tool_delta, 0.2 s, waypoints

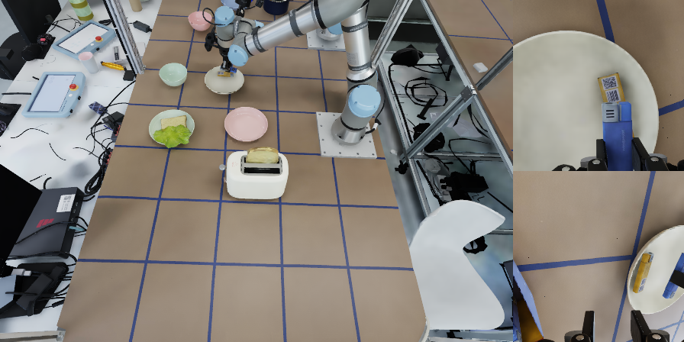R -61 846 1284, -27 84 -47, 13 -45 -88, 33. L -89 920 1097, 1 98 22, 25 -22 94, 25. Camera 999, 5 87 49, 100 -5 0

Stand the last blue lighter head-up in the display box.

R494514503494499505501 L504516490488505532476
